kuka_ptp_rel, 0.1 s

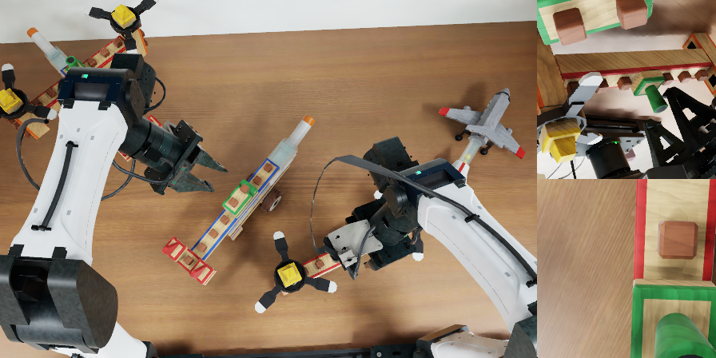R joints 17 83 54 -65 -15 -96, 196 -141 111, -14 23 -96, 92 39 -4, 57. L joints -7 102 96 -90 40 -44, 295 107 239, -17 -63 -76, 68 -63 37, 29. Camera 30 27 893, 36 -1 -93, -5 -100 -1

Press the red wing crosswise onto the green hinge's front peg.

R: PTP_REL {A1 0.31, A2 0.44, A3 -1.14, A4 2.96, A5 -0.01, A6 0.59}
R: GRIP(57.9)
L: GRIP(29.7)
